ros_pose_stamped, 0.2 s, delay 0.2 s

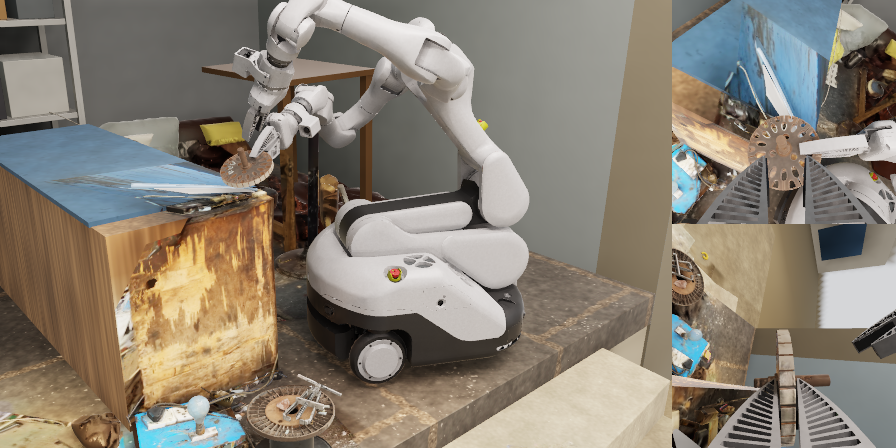R 504 128 678, 60 72 -35, 22 27 94, 18. L 521 219 773, 20 -59 -78, -65 -68 35, 40. Base. Camera 699 1882 1133, -21 -91 -34, -97 23 0
right_pose: {position: {x: 0.5038, y: 0.1279, z: 0.6783}, orientation: {x: 0.280, y: 0.771, z: 0.537, w: 0.195}}
right_gripper: {position: 0.0183}
left_pose: {position: {x: 0.5205, y: 0.2188, z: 0.7729}, orientation: {x: 0.893, y: -0.305, z: 0.200, w: 0.262}}
left_gripper: {position: 0.0398}
base: {forward: 0.0000, left: 0.0000, turn_left: 0.000}

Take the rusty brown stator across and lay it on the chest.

right_pose: {position: {x: 0.5037, y: 0.1280, z: 0.6781}, orientation: {x: 0.280, y: 0.771, z: 0.537, w: 0.195}}
right_gripper: {position: 0.0000}
left_pose: {position: {x: 0.5204, y: 0.2186, z: 0.7729}, orientation: {x: 0.893, y: -0.305, z: 0.200, w: 0.262}}
left_gripper: {position: 0.0422}
base: {forward: 0.0191, left: 0.0015, turn_left: -0.015}
